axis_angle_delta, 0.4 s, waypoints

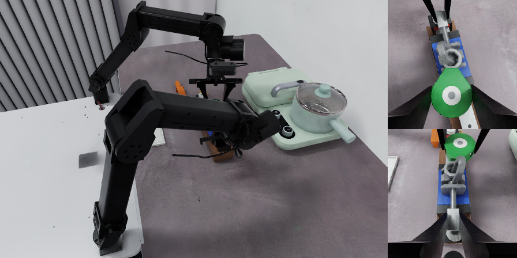R 367 -110 106, 3 74 -67, 100 -4 0, 15. L 383 10 122, -13 -46 -88, -97 26 0, 50. Camera 136 -619 687, 19 68 -71, 96 -27 -1

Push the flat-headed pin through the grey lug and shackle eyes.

right position: 0.1 0.2 0.0; gripper: 0.0
left position: -0.1 -0.3 0.0; rotation: -0.94 0.08 -0.33 0.5; gripper: 3.8
